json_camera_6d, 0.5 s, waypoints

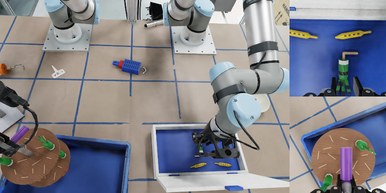R -327 124 460, -5 49 87, 90 40 -17, 15. L 228 180 732, -6 50 86, -100 1 -7, 30. Camera 813, 6 -50 -86
{"right": {"position": [-0.327, 0.124, 0.460], "rotation": [0.427, -0.775, 0.466, 0.903, 0.395, -0.170], "gripper": 0.015}, "left": {"position": [0.228, 0.180, 0.732], "rotation": [0.048, 0.866, -0.497, -0.997, 0.012, -0.075], "gripper": 0.030}}

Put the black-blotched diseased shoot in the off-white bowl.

{"right": {"position": [-0.329, 0.142, 0.490], "rotation": [0.423, -0.776, 0.467, 0.905, 0.390, -0.171], "gripper": 0.000}, "left": {"position": [0.225, 0.198, 0.764], "rotation": [0.044, 0.868, -0.495, -0.997, 0.010, -0.071], "gripper": 0.030}}
